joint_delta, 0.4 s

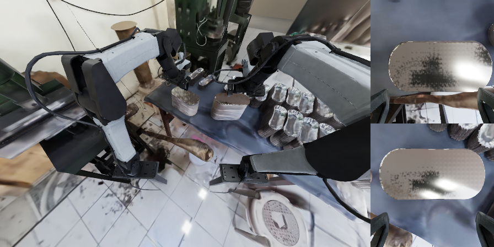R joints 7 80 78 -66 5 9, 312 -231 204, 39 -3 -92, -5 -100 1, 98. L joints -25 108 105 -64 5 12, 398 61 194, 32 -25 -91, -61 -79 0, 97. Camera -84 4 545, 55 4 -83, 4 -100 -2

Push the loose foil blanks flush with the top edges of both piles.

R500500500500500500501 L500503498497505502501
